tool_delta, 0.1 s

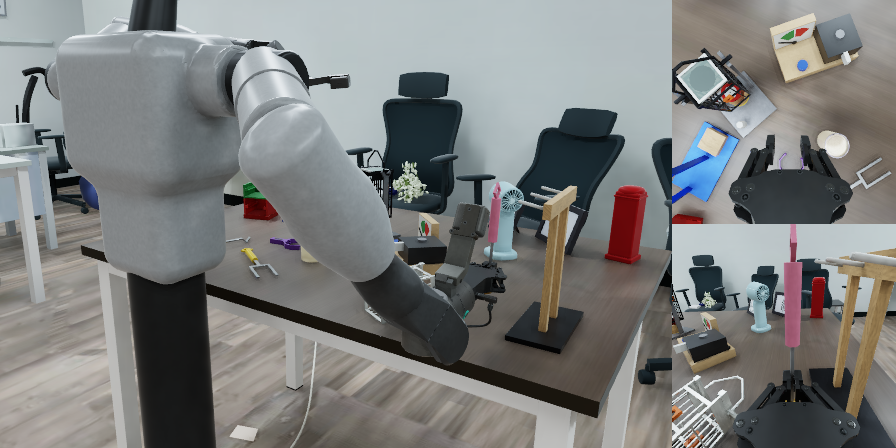R 254 311 895, 56 0 83, 83 2 -56, 4. L -12 195 1348, 54 84 -7, -20 5 -98, 31. Camera 417, 0 26 97, 100 0 0

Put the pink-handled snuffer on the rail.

R498505495499500500496 L500500500500500500501
